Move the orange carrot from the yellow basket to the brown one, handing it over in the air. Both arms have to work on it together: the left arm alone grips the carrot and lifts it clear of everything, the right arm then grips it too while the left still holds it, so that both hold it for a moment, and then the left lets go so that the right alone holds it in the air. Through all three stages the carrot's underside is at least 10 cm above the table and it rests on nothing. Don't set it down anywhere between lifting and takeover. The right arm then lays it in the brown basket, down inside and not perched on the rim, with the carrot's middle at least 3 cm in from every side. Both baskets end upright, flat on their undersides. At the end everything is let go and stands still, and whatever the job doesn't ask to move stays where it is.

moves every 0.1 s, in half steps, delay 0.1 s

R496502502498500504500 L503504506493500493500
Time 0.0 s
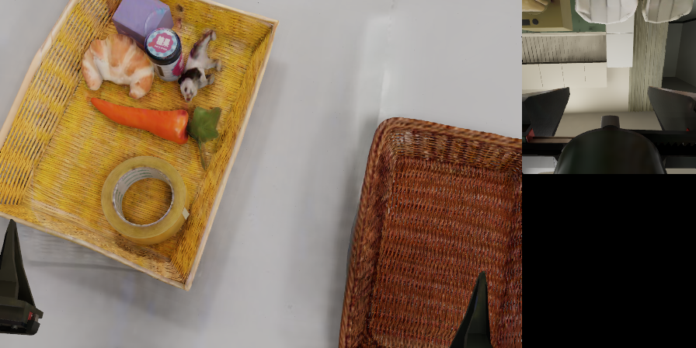C575 R561643265507510599400499507095 L435641277506511599400498507094

R494504505497500506500 L505510512484500486500
R487508511492500517500 L511514525477500476500
R484512518489502525500 L516518537475500470500
R476508525489504531500 L521528548477498470500
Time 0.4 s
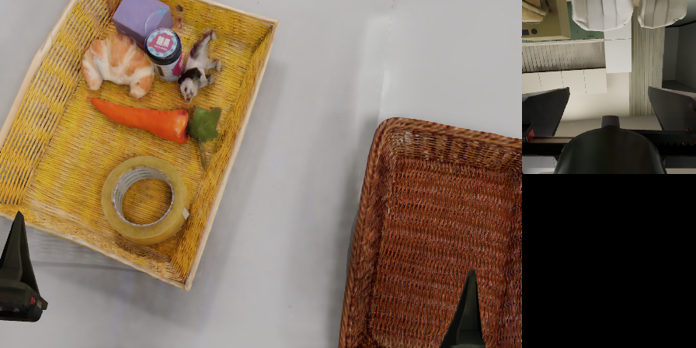C575 R558648266505518598401491506095 L436647281507527596401511505094

R471500531490506535500 L524532554477498470500
R482490522497506526500 L516514539488498479500
R481492526497508526500 L518514538490496479500
R469502535491508531500 L521530548481496476500
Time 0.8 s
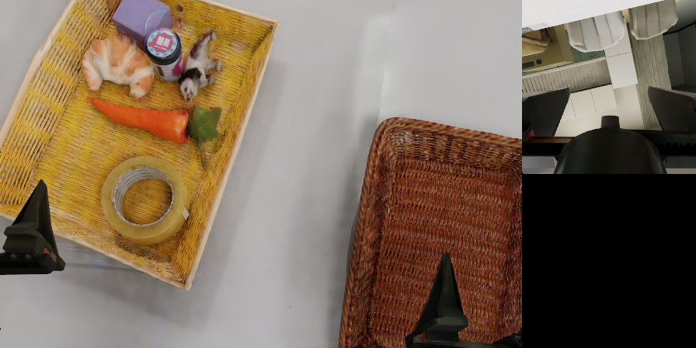C575 R553651270503527596404475510095 L439654288510540591403526500094

R475496529495506525500 L516522537486496483500
R477494531497508526500 L516522539486496481500
R468504538491508531500 L521536548478494478500
R475502531493506525500 L516528537482494484500
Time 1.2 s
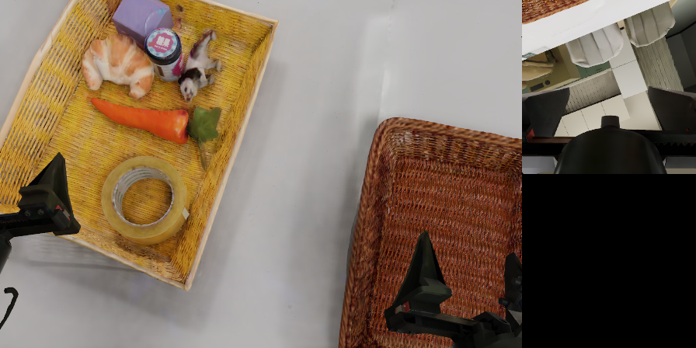C575 R547655275501536593410460516095 L442661297512552585408537491094

R473500531495508525500 L518528534482492484500
R466508538489510529500 L521542544476490480500
R473504531492508523500 L515536533480494484500
R473504531493512525500 L515538531478492484500
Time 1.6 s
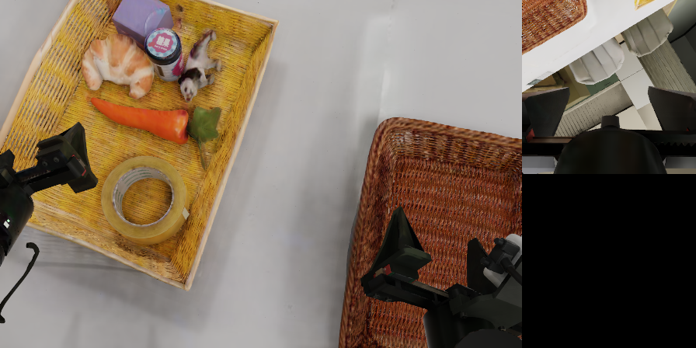C575 R542657280498543590417448523095 L445668303514561578413545481094

R466512538487514530500 L518544542474490481500
R473508531490510523500 L515538531478492486500
R473512529488510523500 L517540528476490486500
R463518534485512526500 L518548540472488483500
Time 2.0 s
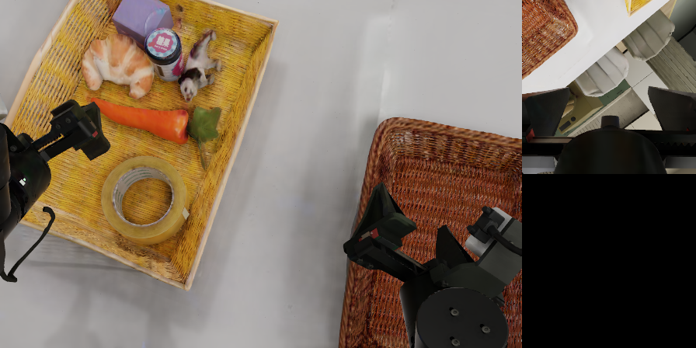C575 R537660285497549587428439532095 L448674311516570570419549469094

R471514527488510521500 L515540527479490488500
R471516527486512522500 L515544525475488489500
R464522536483514526500 L518552536468484485500
R471516527488510519500 L512540523477490488500
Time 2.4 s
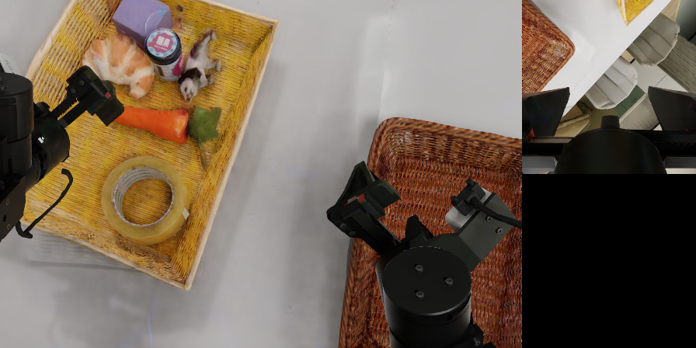C575 R531663290495557582440433543095 L451681319517578560427551454094

R470520525486512522500 L512544515475488489460
R461524534483516526500 L513552527469484487460
R454528539477518531500 L513558529463480488470
R456530537477520531500 L512558521461478488489
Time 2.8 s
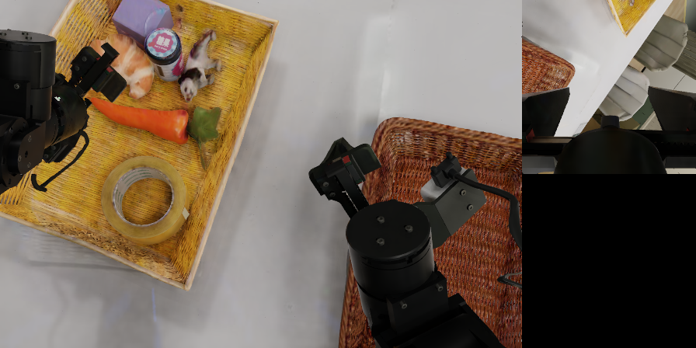C575 R524667296493564576455430555095 L454689325519586547436548440053

R459528532475522529476 L509554513461476488500
R463528528475522527476 L509550507461476490500
R478520516484514518487 L504536498471484495500
R481520512484514516500 L501532494472484497500
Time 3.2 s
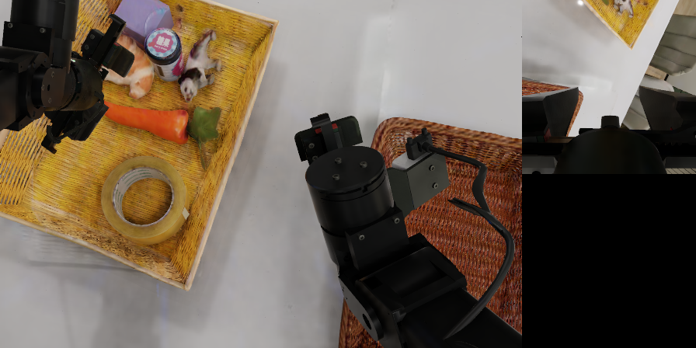C575 R518672300490573568474433569071 L455696329520593532448538423051

R480516516482516518500 L502532498471484495500
R481516514484516516500 L501530494474486497500
R487516509483516514500 L499530488472484499500
R489516511483516514500 L499526490474484499500
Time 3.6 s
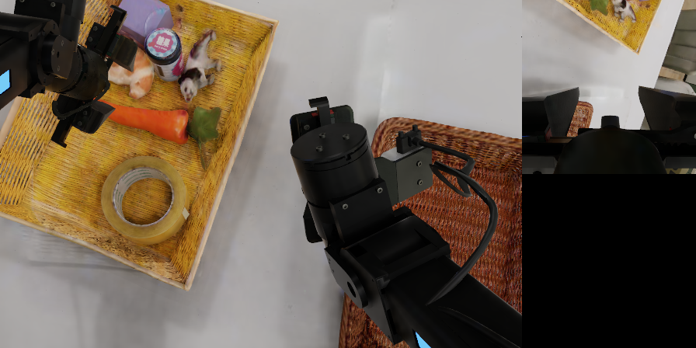C575 R515673303489578562487437577071 L456698331520596521457528414051

R489514511483516514500 L499526488474484499500
R493514507487512509500 L499522486478490498500
R493514507485512510500 L496522484474486501500
R491516509483516512500 L496524484466480502500
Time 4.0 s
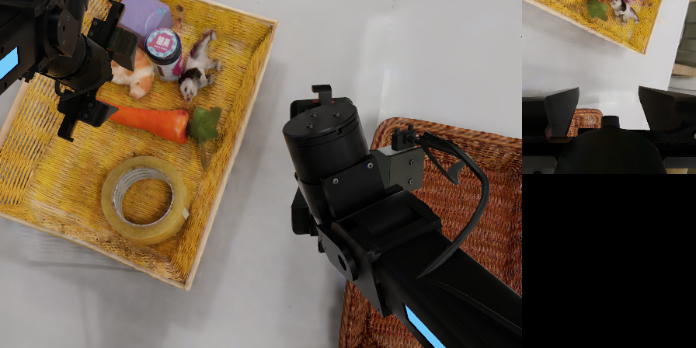C575 R513674304487582556499443582071 L456700331520597511465518408051

R495514507487512507500 L496522482472484501500
R496512502488510505500 L496520476474486501500
R496510504490508503500 L498516482474486503500
R498510504494506503500 L498516484480490502500
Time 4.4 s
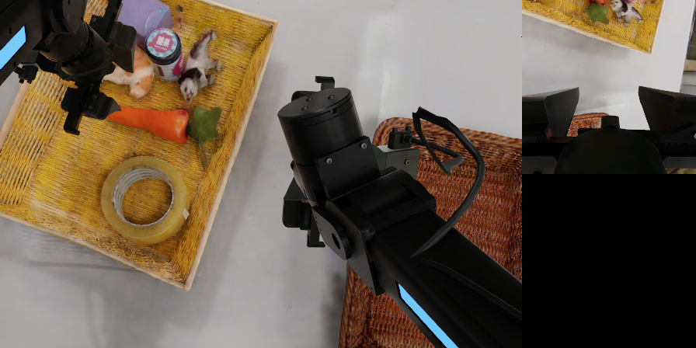C575 R512675305486584552507449586071 L456701332520598500474505404051

R500510502 L496516480486494501500
R500510502 L496514484490498501500
R500510502 L497514488492500501500
R500510502 L497514486492500503500
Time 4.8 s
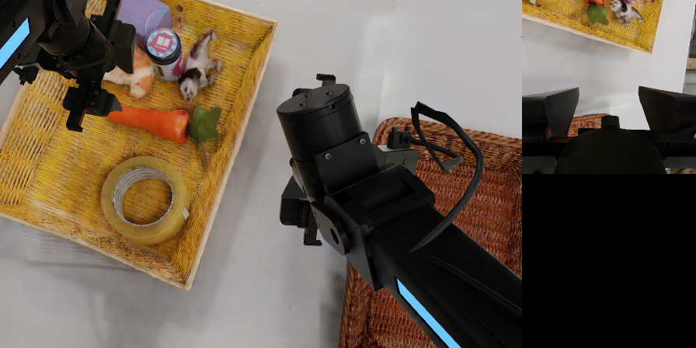C575 R512676305486585551508450586071 L457702331520598497476502403051

R500504504 L497514486494500503500
L497510490
L497506494
L498504498
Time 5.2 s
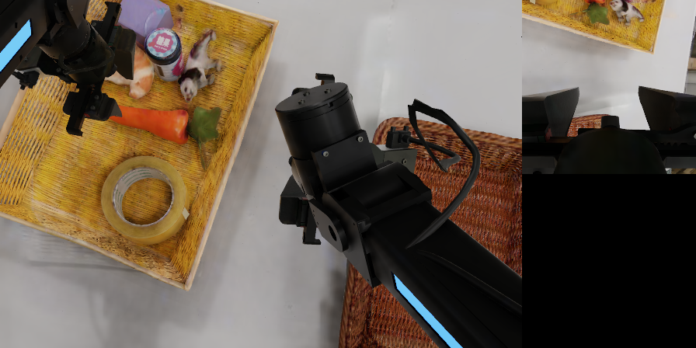C575 R512676305486585551509450586071 L456703329519598495476499403051

hold
hold
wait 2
L506514499
L512528497
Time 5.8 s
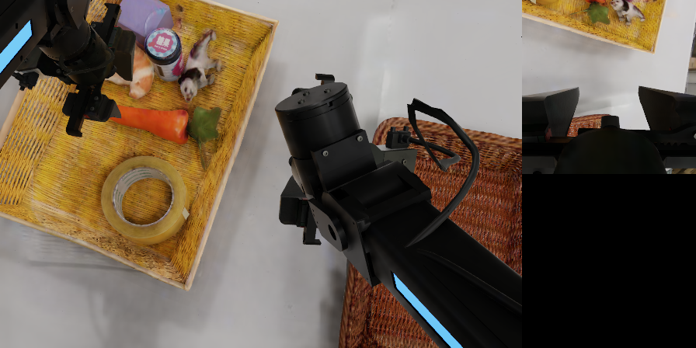C575 R512676305487585551508450586071 L456704329519598495476499403051

L517546494
L519550494
L518544496
L510524501
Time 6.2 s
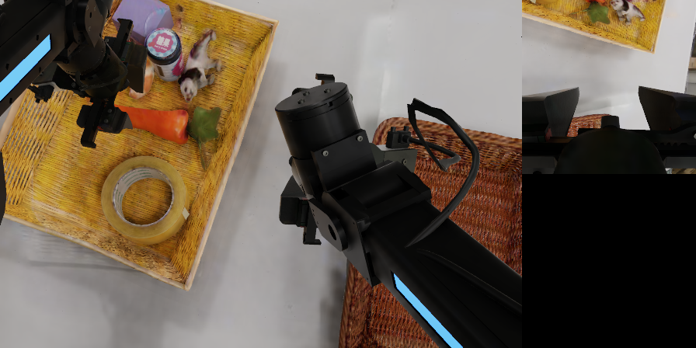C575 R512676305487585551508450586071 L459712328519598494476499403051

L508520501
L506520501
L506522499
L506520499
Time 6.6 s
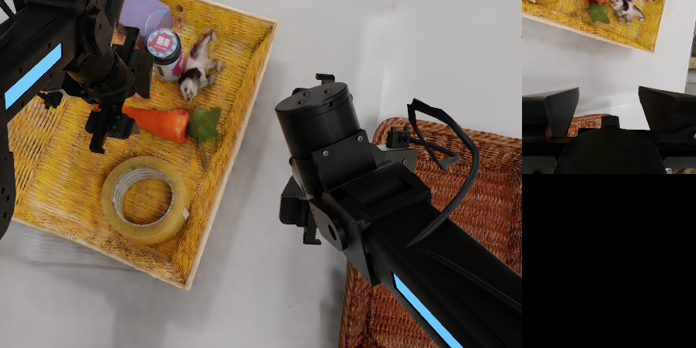C575 R512676305487585551509450586071 L460717327519598494476499403051

L506516501
L504512502
L504510502
L504512502
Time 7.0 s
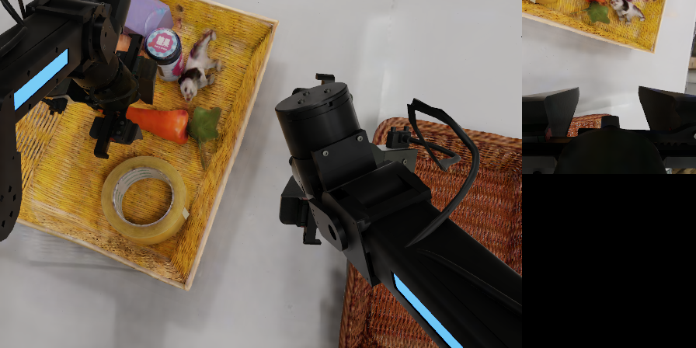C575 R512676305487585551509450586071 L460720327519598494476499403051

L506512501
L504506502500502500460
L504500502500502500460
L502498502500500500464
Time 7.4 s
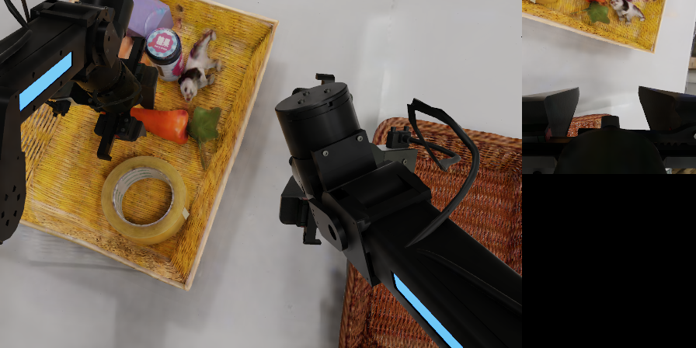C575 R512676305487585551509450586071 L461721328519598495476499403029

L502498500498500500472
L502498500500500500472
L502500498500500500472
hold
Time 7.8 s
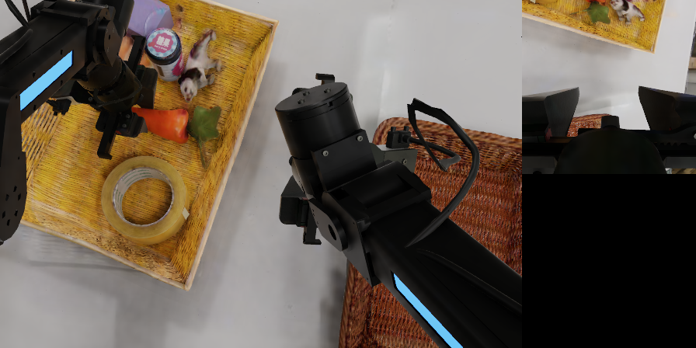C575 R512676305487585551509450586071 L461722327519598494476499403029

hold
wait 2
L502482500
L500466500
L500436502
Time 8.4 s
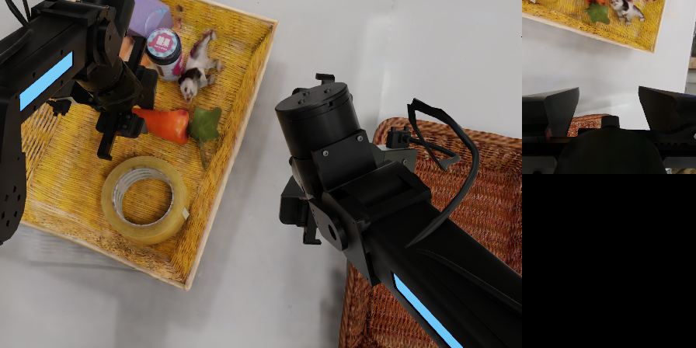C575 R512676305487585551509450586071 L461719327519598494476499403029

L498414502
L508408495
L515414490
L540430480
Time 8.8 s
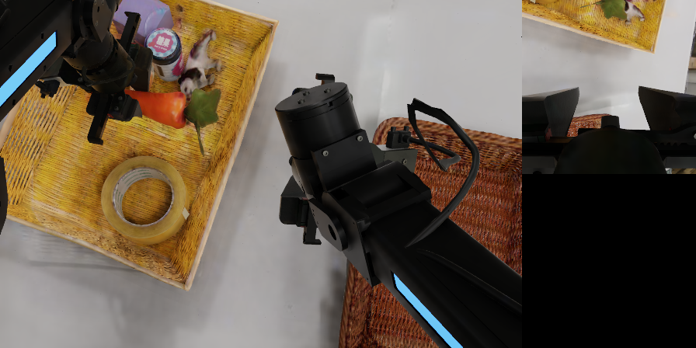C575 R512676305487585551509450586071 L463702327519598495476500403029

L559442472500496500490
L569460469502492500490
L570474473504488500490
L556484482506486499490
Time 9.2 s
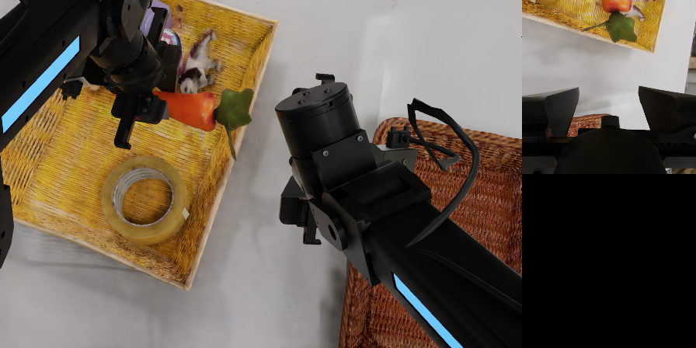C575 R512676305487585551509450586071 L474694322519598495478500403029

L559490484506484499490
L559492484508484497490
L551494487508486497490
L541494492506490497490
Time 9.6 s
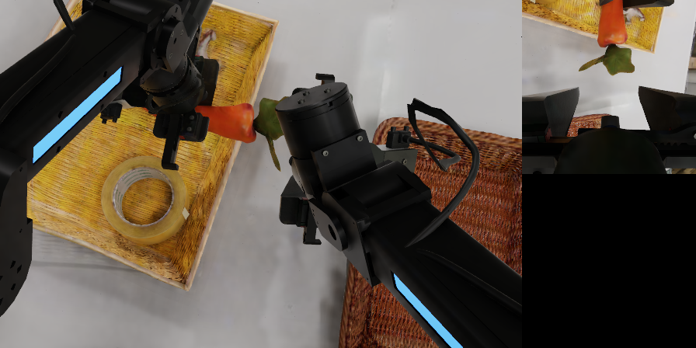C575 R512676305487585551509450586071 L487692316520598500486503401029

L532494497504492500490
L530496495502494500490
L524496496
L520494498
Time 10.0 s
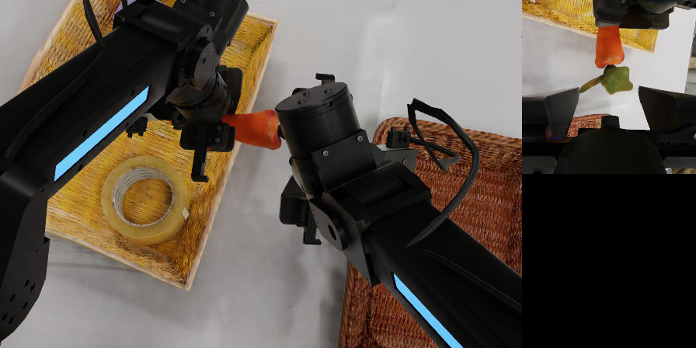C575 R512676305487585551509450586071 L492692314520598501489503401029

L514496501
L516494500
L516494502
L512496503
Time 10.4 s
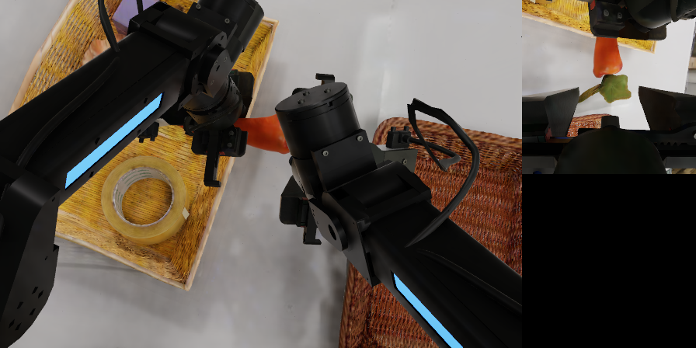C575 R512676305487585551509450586071 L495691313520598502490504401029

L510498501
L510498501
L508498501
L504498504
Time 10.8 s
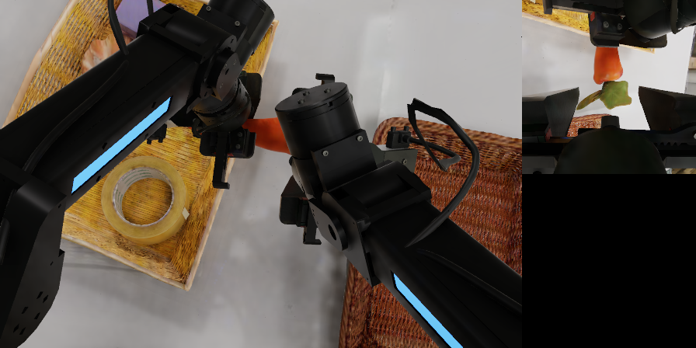C575 R512676305487585551509450586071 L497691313520598502490504401029

L500500504
L499500506
L499500506
L498500504
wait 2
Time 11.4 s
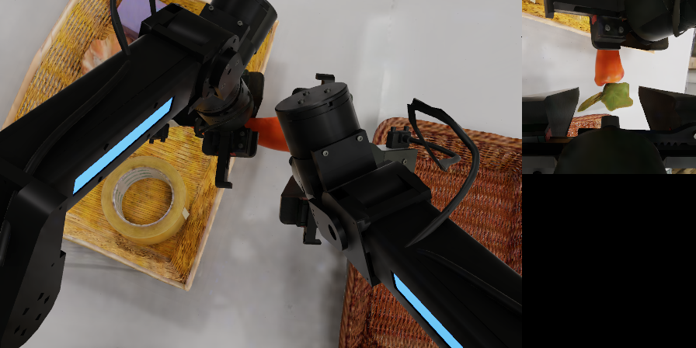C575 R512676305487585551509450586071 L497690313520598503490505401028

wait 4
R493514509
R488530517
R486536524
R486530524
R488522523
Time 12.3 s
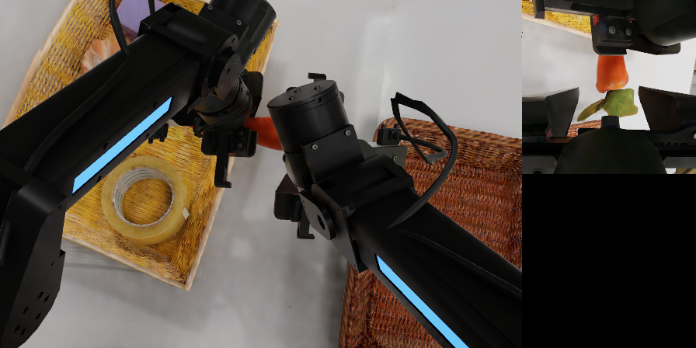C575 R510683308487586550508451587071 L497690313520598503490505401028

R490518519
R493516515
R495512513
R495512511
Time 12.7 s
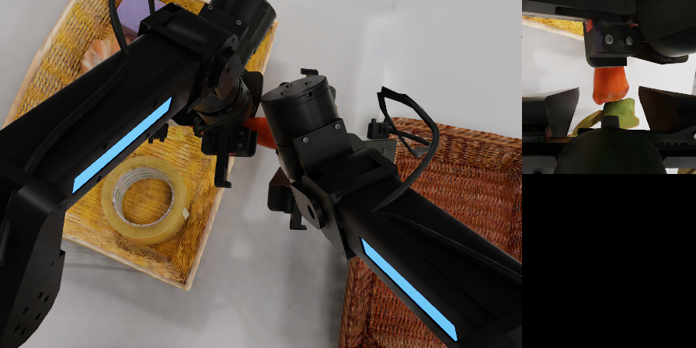C575 R509686311487586550508451587071 L497690313520598503490505401028

R495512511
R497512510
R497510510
R497506506500498500460
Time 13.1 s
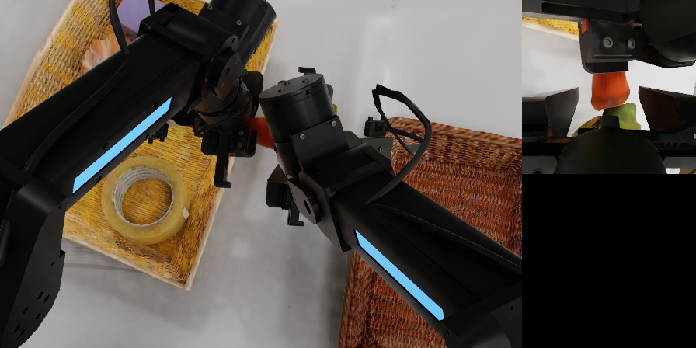C575 R509689313488585550509450586071 L497691313520598503490505401028

R496502502500498500460
R498500500500498500460
R498500500500498500460
R498502500500498500460
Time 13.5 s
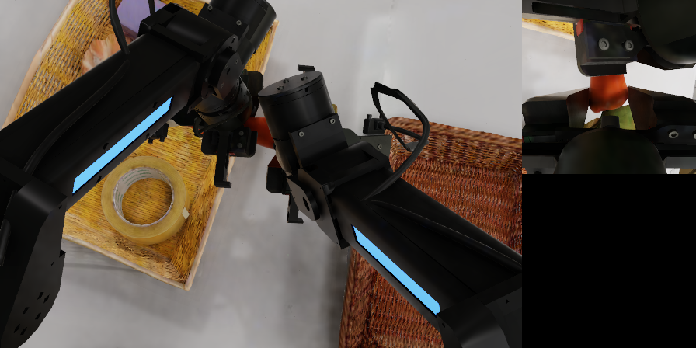C575 R508689313487585550509450586044 L497691313520598503490505401028

R498500498500498500460
R498500498
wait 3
L502500500502500500528
L502500500502500500528
L500500500500500500523
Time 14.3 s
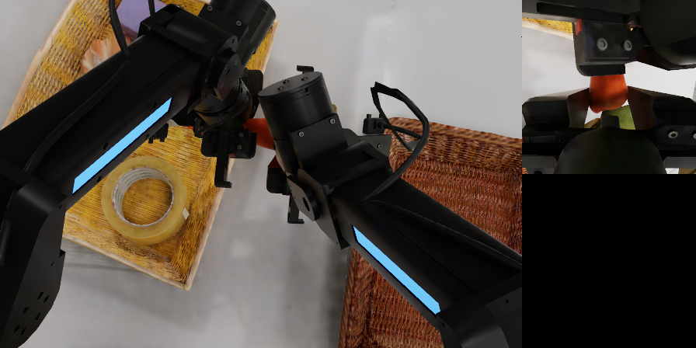C575 R508689313487586550507451587043 L497691314520598504491506401050

L502498496498500500506
L504496498
L504498500
hold
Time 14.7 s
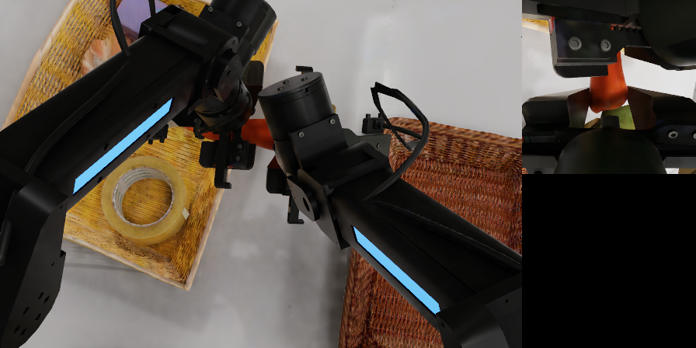C575 R508689313487586550507450587043 L497691313520598503490505401056

L498484502
L494468501
R506500499 L482446498
R512500495 L471432495
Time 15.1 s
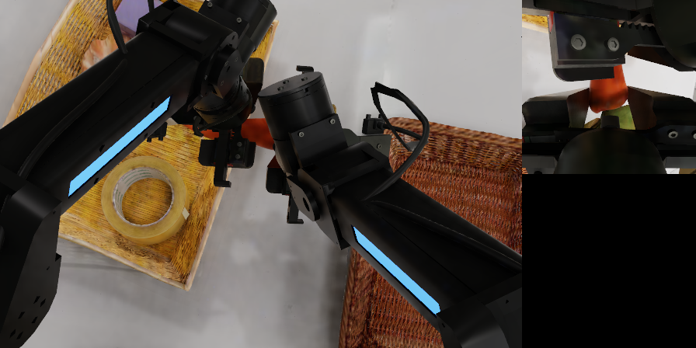C575 R508689313487585550508450586043 L496686313520598503491505401056

R512502495 L475450495
R529502487496490496490 L461466490
R544502479491480493490 L446472483
R559504470485468490490 L434474485
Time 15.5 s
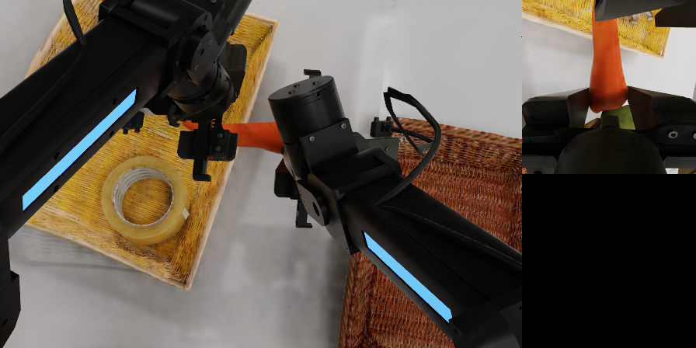C575 R513688311486586549504451587043 L490677311520598503491505401056

R566506461480462486490 L432480487
R566506455479456488490 L442490488
R566506455479454490490 L457490490
R565506453481452492490 L473492495
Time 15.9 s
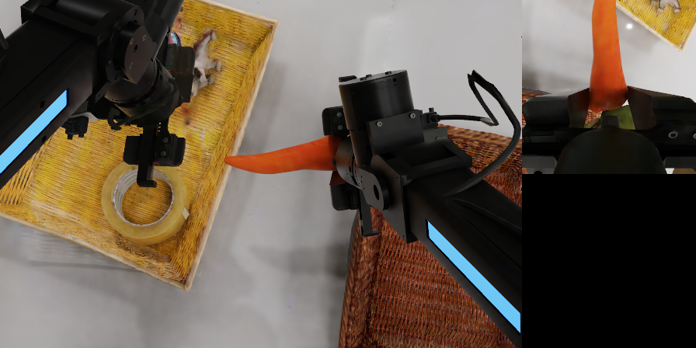C575 R527688305483592535480462590043 L478674309519598503491504400056

R563506453481452492490 L482496498
R564504455481452494490 L492498501
R564502455481452496490 L496498502
R564506457482452498490
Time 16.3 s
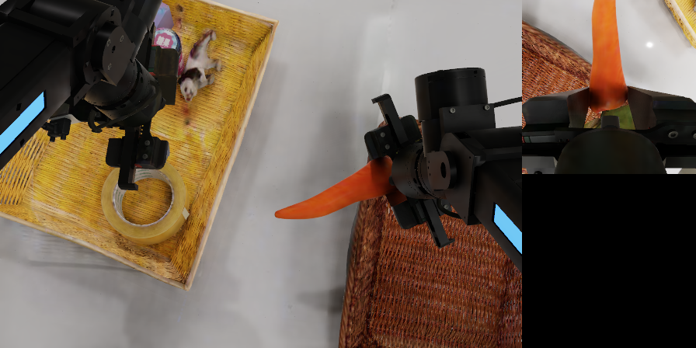C575 R540688298480596519455473585043 L475673308520598503491504401056

R562512455482452500490
R535510468488468501490
R533518470488468503490
R541528472488462505490
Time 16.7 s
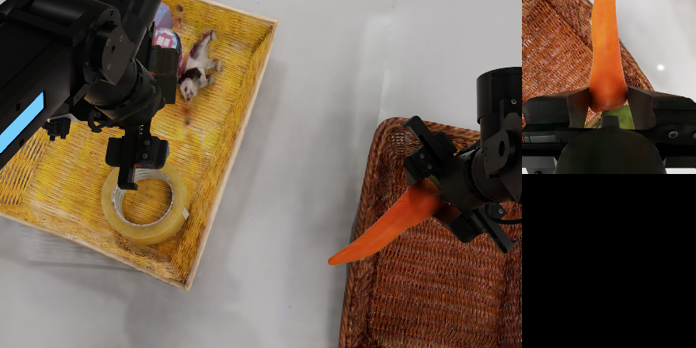C575 R549691293477597506436480574043 L475673308520598503491505401056

R534524474490472505490
R526532477488470505490
R524546479489464507490
R522540480491472507490
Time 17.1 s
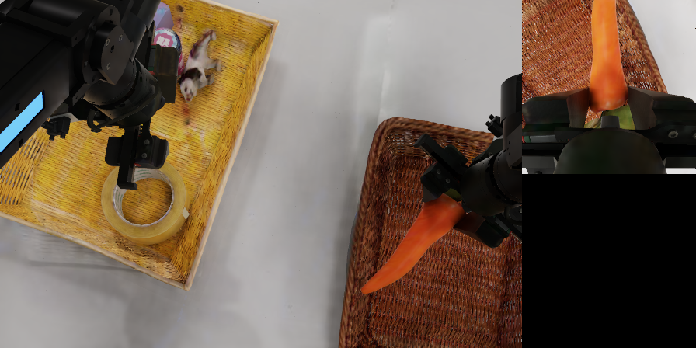C575 R556698289476597496423483562043 L475673309520598503491505401056

R518542480491476507490
R513550487493476507490
R510548485493482507490
R509542489496490504490
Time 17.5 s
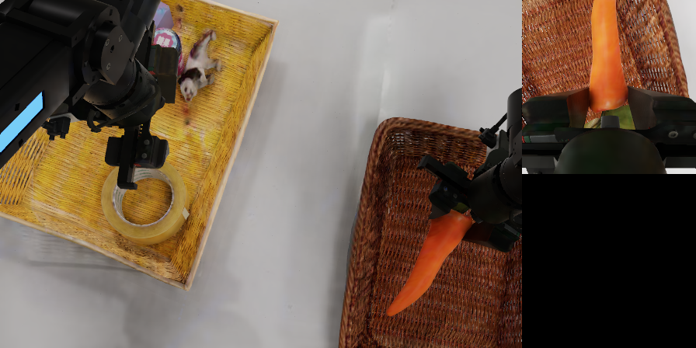C575 R560707286474596487416484552043 L475673308520598503491505401056

R506536497
R502536498
R502526496
R500522496
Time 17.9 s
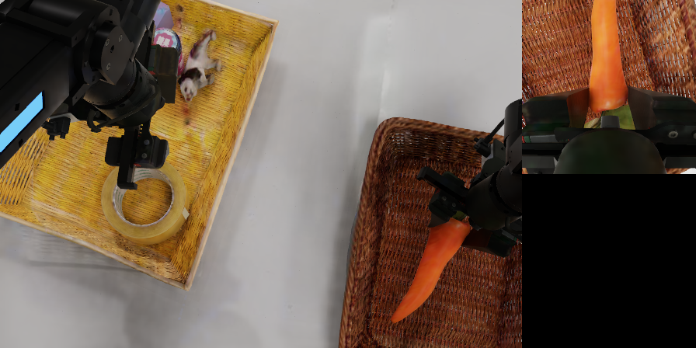C575 R561714286474596487415484551043 L475673308520598503491505401056

R500520496
R497518494
R498516496
R498514496
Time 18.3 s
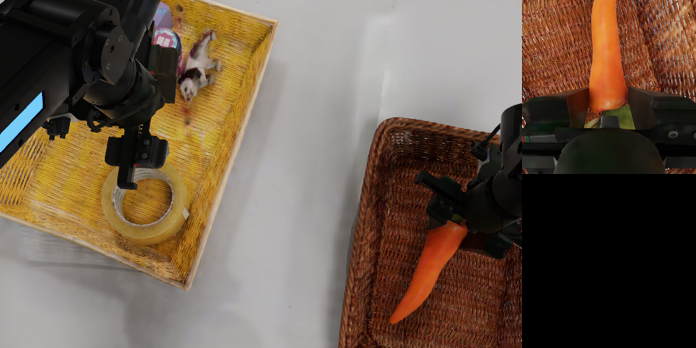C575 R561717286474596487415484551043 L475673308520598503491505401056

R498514496
R498512496
R498508496
R498504496
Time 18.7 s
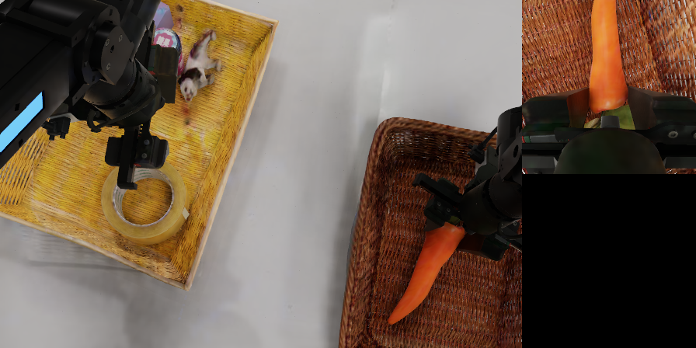C575 R561719286474596487415484551043 L475673308520598503491505401056

R498500496
R497500494
R497500494
R497500494
R500500496
R498500496
R498500496
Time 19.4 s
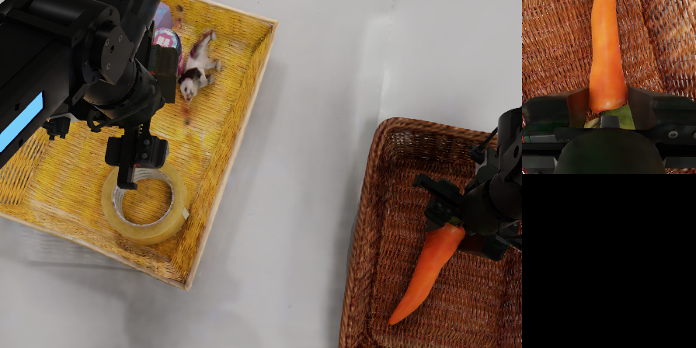C575 R561720286474596487415484550043 L475673308520598503491505401056

hold
hold
hold
hold
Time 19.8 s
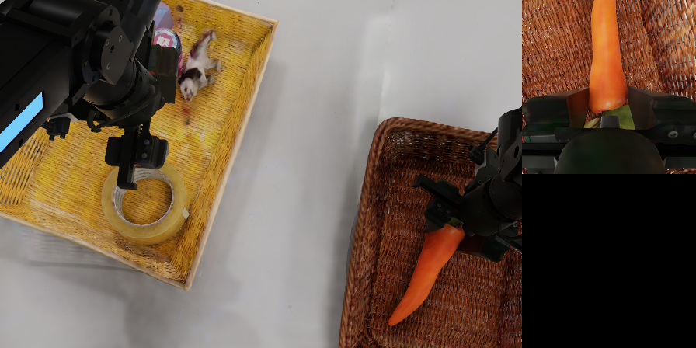C575 R561719286473595487415483550043 L475673308520598503491505401056

R500500500500500500520
R500500500500500500520
R500500500500500500516
hold
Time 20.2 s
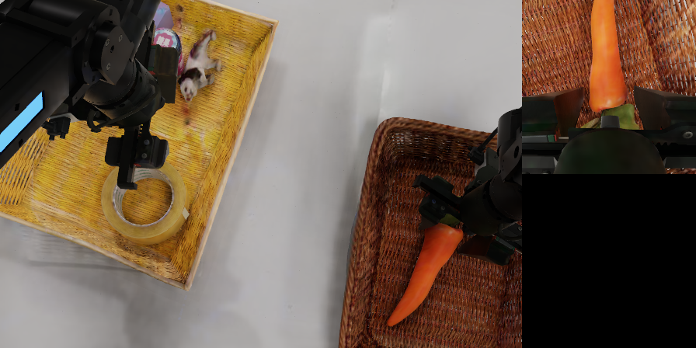C575 R561719286473595487415483550061 L475673308520598503491505401056

hold
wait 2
R500488500
R500474500
R500442500
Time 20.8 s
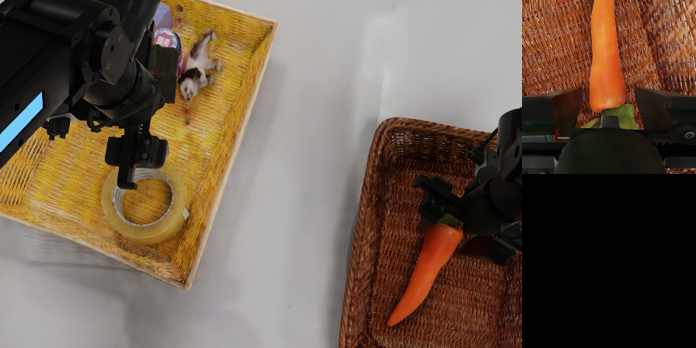C575 R561718286473595487415483550061 L475673308520598503491505401056

R500418500
R500402498
R500400496
R498422496
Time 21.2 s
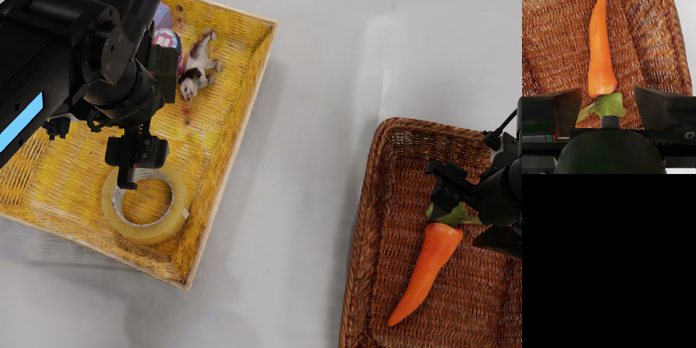C575 R561700286473595487415483550061 L475673308520598503491505401056

R498444498
R498474496
R498490498
hold
